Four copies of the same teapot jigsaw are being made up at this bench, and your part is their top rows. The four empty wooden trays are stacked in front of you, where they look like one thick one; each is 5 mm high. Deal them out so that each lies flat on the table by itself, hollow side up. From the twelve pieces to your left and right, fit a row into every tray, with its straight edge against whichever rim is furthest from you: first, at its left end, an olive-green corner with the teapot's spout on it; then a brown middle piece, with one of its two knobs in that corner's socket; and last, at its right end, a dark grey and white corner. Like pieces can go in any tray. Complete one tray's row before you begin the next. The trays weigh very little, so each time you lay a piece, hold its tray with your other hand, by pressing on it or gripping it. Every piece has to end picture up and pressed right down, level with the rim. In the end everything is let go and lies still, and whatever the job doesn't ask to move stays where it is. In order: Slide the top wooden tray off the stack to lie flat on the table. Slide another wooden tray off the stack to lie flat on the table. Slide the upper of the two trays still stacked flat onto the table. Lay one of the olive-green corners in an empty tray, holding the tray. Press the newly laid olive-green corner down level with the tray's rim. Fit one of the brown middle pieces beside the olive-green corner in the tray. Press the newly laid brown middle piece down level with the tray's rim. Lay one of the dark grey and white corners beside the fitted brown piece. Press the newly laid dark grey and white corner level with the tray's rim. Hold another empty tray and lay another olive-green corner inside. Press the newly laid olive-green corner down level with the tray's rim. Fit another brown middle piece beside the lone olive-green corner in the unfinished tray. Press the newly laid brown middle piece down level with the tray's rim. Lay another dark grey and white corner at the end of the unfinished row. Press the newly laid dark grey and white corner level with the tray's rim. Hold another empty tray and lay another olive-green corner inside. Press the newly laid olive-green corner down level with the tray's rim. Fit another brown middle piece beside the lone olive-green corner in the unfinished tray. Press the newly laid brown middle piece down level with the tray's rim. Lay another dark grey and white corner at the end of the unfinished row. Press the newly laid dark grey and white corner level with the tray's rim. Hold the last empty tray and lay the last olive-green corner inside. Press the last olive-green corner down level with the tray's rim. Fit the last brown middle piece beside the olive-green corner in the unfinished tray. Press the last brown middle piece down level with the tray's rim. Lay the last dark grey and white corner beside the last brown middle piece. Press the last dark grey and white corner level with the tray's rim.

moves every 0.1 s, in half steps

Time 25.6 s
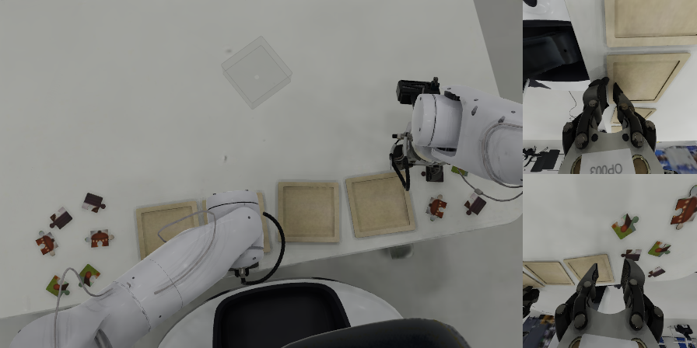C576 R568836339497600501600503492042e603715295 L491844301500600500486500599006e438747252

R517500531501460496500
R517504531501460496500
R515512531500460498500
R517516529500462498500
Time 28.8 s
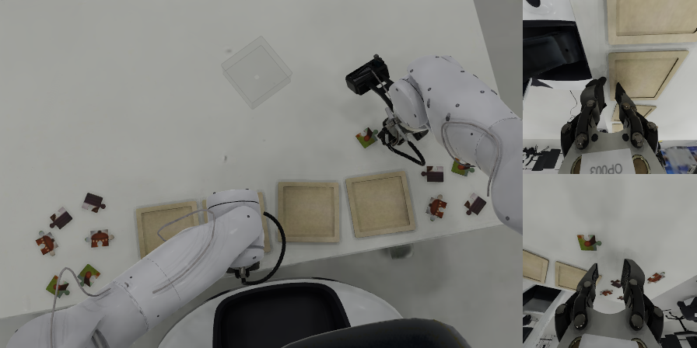C576 R561839354496600504584501554042e584722296 L491842300500600499486501599015e437747252

R457506505 L499492506
R461506504504500503500 L501492506
R467506503 L501494506
R482504501 L501494506
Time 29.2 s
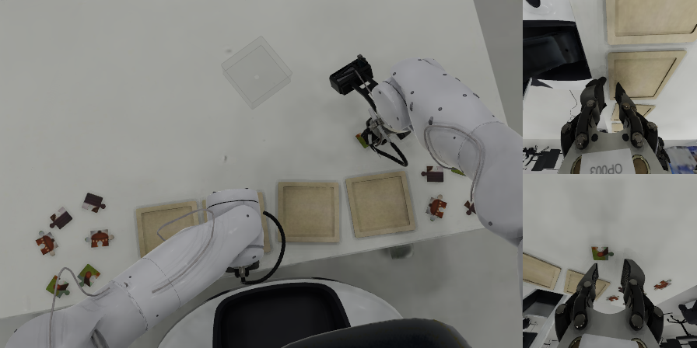C576 R554840355495600506584501554042e580724296 L491842301500600499486501599015e437747252

R484504499 L501496504
R488506502 L499496504
R484506501502500502500
R484506501
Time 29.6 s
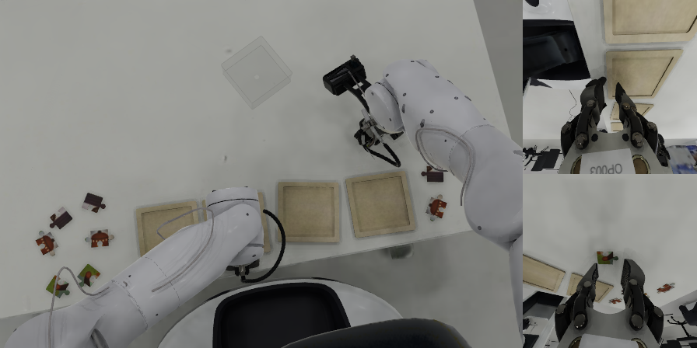C576 R552841355495600506584501554042e577726295 L491841301500600500486500599015e437747252

R486506502
R490508500
R496510499
R500506498
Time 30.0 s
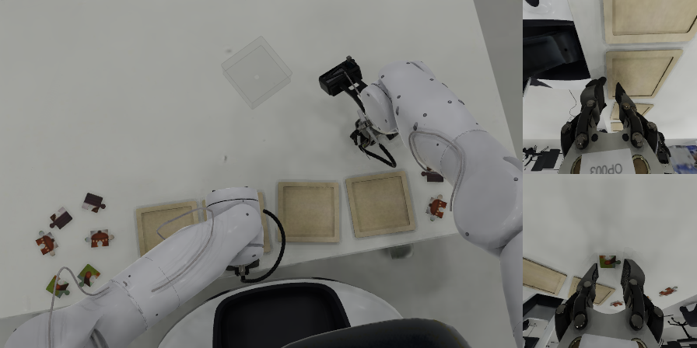C576 R550843356494600507584501554042e575728294 L491841301500600500486500599015e437747252

hold
hold
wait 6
R502502500500502500500
R502504500
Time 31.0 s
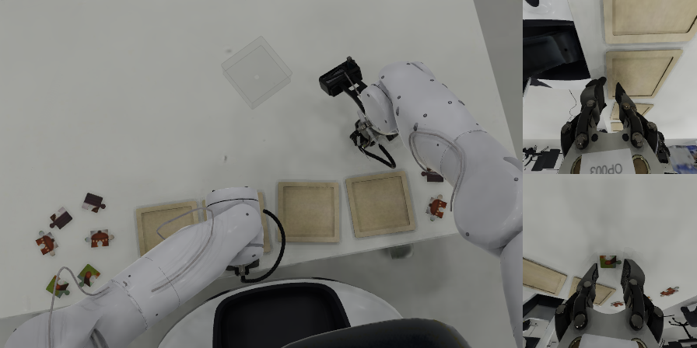C576 R550843356494600507585501553042e574729293 L491841301500600500486500599015e436747252

R502508500
R496510497
R497510495
R497506495
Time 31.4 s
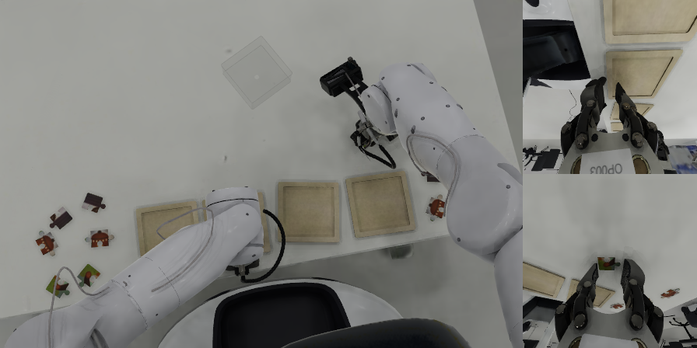C576 R551844356494600507585501553042e573731292 L491841301500600500486500599015e436747252

R498502498
hold
hold
R497502495
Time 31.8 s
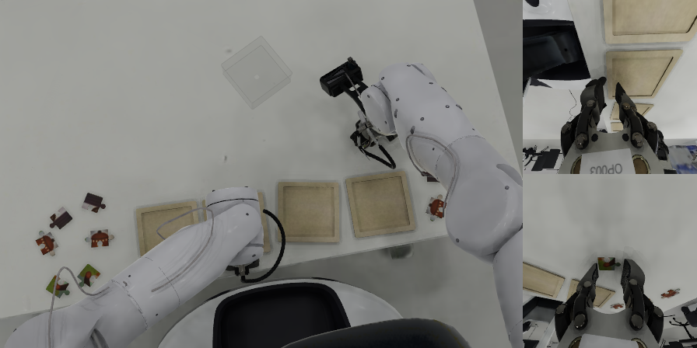C576 R551844356494600507585501553042e573731292 L491841301500600500486500599015e436747252

hold
hold
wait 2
R500500500500500500495 L500500500500500500495
R500500500500500500495 L500500500500500500495
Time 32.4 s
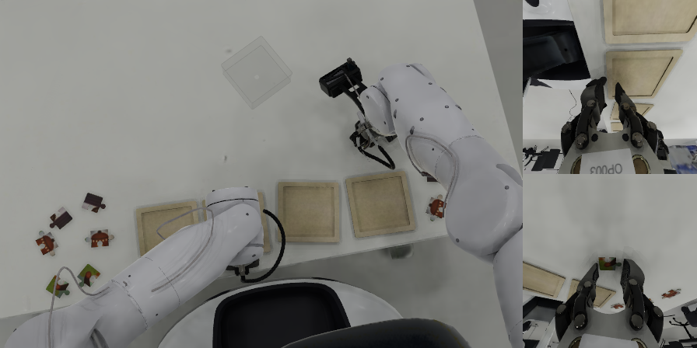C576 R550844355494600507585501553040e573731292 L491841301500600500486500599014e436747252

R500500500500500500495 L500500500500500500495
R500500500500500500495
R500500500500500500495
R500500500500500500495
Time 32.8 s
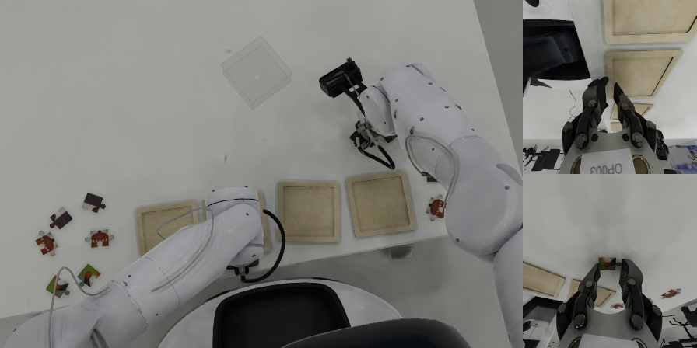C576 R550844355494600507585501553035e573731292 L491841301500600500486500599008e436747252

R500500500500500500495
R500500500500500500495
R500492500500500500508 L514492502511512498500
R500484500 L530482505521524493500
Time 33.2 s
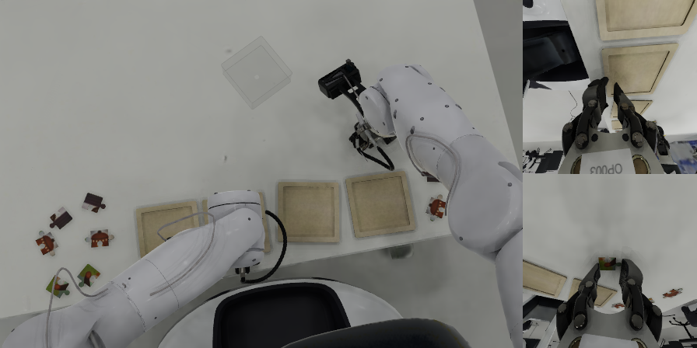C576 R550844355494600506585502553035e574729293 L493840302502600505492495600008e436747252

R502476500502508500500 L551484500524528492500
R504474499502516500500 L560488502522528491500
R499474492500528502500 L571494502522530489500
R498474488500536500500 L572498504524530490500
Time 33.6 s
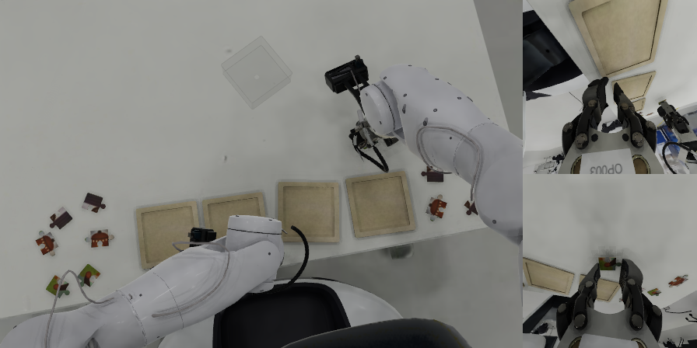C576 R550839353496600508592501538035e581723296 L505837304511597522512477597008e435747252

R496482485500538500500 L571500502522530491500
R496490485500538502500 L570500504522530491500
R497496483500538502500 L570500506524528492500e522510500
R497498483500538500500 L568504505523528494500e524510500
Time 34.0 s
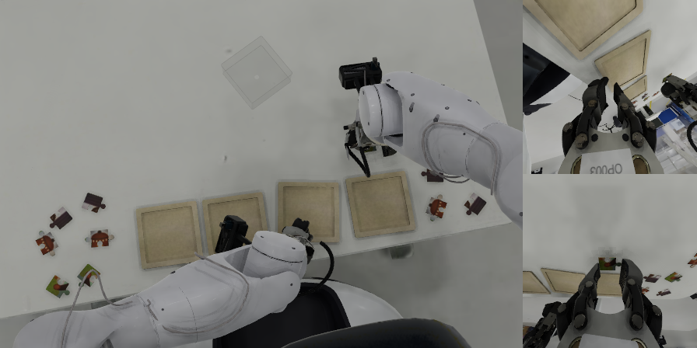C576 R550838350498600509599501510035e586721297 L519837307523591535529459586008e439747253

R497498481500538500500 L571506500522528491500
R497500479500538502500e528514490 L569504501522530491500
R497500479500540502500e528518488 L566504505524530492500
R495502479500540502500 L566502507524528492500
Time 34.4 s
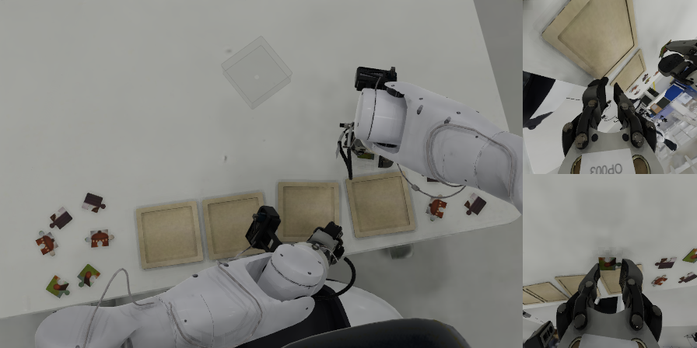C576 R550837346501600509598501481035e590723295 L534837308538582544543443570008e444748254

R495502479500538502500 L560510502521528493500
R497502479500538502500 L556514505523530494500
R497502479500540502500 L542518503519524495500
R495502479500540502500 L530518501515520496500e525510494
